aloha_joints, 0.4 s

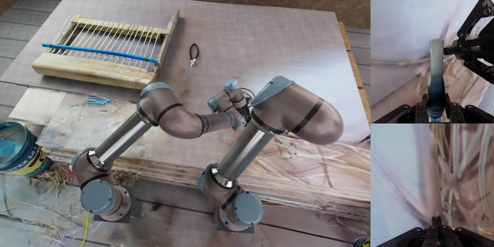R joints 52 -59 113 -143 -87 -113, 515 -495 54, 1 7 -100, -97 25 1, 3. L joints 37 -29 65 -138 -129 -198, 471 -398 65, -41 -49 -77, -47 -61 64, 31. Camera -82 -45 1107, 47 2 -88, 7 -100 1
[0.649, -0.500, 1.141, -2.411, -2.247, -3.460, 0.36, 0.907, -1.027, 1.979, -2.492, -1.521, -1.966, 0.03]

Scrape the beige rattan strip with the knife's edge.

[0.641, -0.461, 1.089, -2.377, -2.253, -3.425, 0.00, 0.894, -1.026, 1.977, -2.491, -1.520, -1.955, 0.00]
